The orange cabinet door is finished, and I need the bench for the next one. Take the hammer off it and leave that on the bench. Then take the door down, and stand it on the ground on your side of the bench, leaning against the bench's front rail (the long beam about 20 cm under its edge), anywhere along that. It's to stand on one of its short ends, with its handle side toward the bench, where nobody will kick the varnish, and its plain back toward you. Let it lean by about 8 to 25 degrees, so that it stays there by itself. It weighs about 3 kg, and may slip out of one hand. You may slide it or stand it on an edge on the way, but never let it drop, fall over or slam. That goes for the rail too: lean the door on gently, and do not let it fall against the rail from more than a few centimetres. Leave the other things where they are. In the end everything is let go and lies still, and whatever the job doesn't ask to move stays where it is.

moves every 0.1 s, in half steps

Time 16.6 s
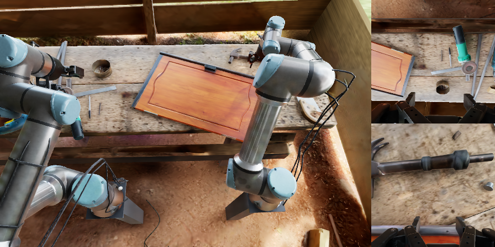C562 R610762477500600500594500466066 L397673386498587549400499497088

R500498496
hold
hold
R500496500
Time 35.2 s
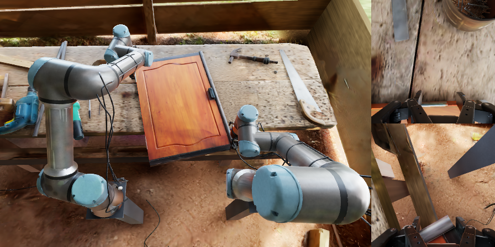C562 R565775360501600500469500405066 L426774474500600501484499599066

R452500481500512502500 L500502538500512500500
R451500483502512500500 L502502538500512500500
R451500483502512500500 L502500538500512500500
R451498485502512500500 L502500538500512500500
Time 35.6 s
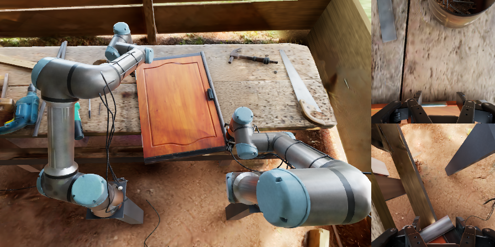C562 R560775358500600500464500407066 L426774478500600501489499599066

R451498487502512500500 L504500539500512500500
R451498487500512500500 L504500539500512500500
R449498487500512500500 L504500539500512500500
R449498489500510502500 L504502539500512500500
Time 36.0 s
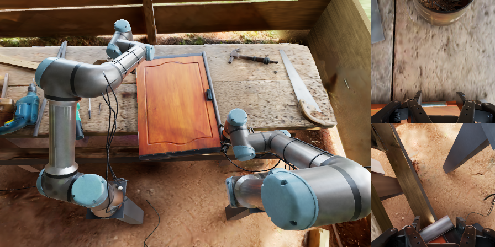C562 R554775356501600500460501409066 L427774483500600501494499600066

R449500487500510502500 L504502539500512500500
R451498489500510502500 L504502537500512500500
R451498489502512502500 L506502537498512500500
R451498489502512500500 L506500537498512500500
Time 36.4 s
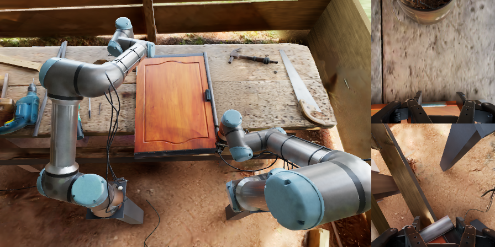C562 R549775354500600500455500410066 L428774488500600501499499600066

R449498491502512500500 L506500537498510500500
R453498491500510500500 L507500535500510500500
R473498489500508500500 L500500524500508500500
R493498487 L492502515
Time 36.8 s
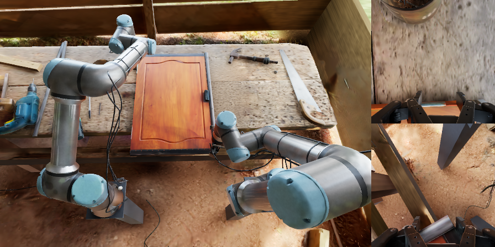C562 R544775353501600500452501413066 L428774492500600501504499600066

R508500485497506508500 L489490507
R518500482492508515500 L488478503
R520500482490508517500 L488472501
R518500484490508519500 L491464493502498500500
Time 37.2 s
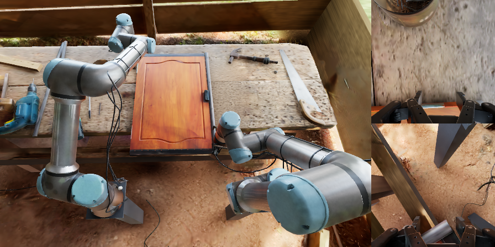C562 R545775351496600498449496414066 L427772492500600500505500600066

R515500487490508519500 L495456487
R513498489490508519500 L498454482506496501500
R513498491488508519500 L498456478508496503500
R513498491488508519500 L500456476508496503500
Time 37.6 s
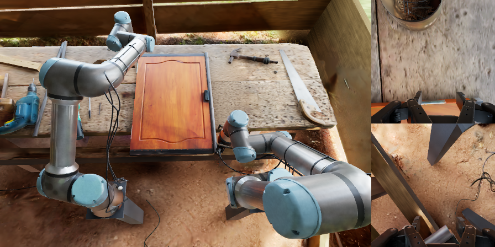C562 R547775350488599494447488416066 L427767491499600502504498600066

R513498491488508517500 L500458476508498503500
R513500493488510519500 L503460474514496503500
R513500493488510523500 L503462470520494506500
R513498493486512525500 L505462468523492506500
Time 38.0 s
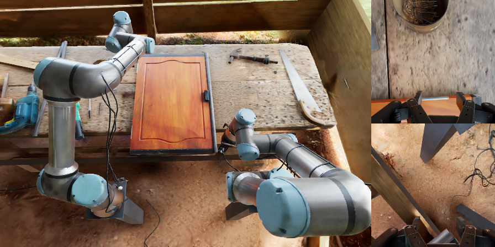C562 R549775349480597489445480419066 L427763488498600507502493600066

R513498493485512527500 L505464466527490509500
R509498495488510521500 L505470472523492506500
R508498497490510519500 L505472472522492506500
R506498497490508517500 L505472470522492506500
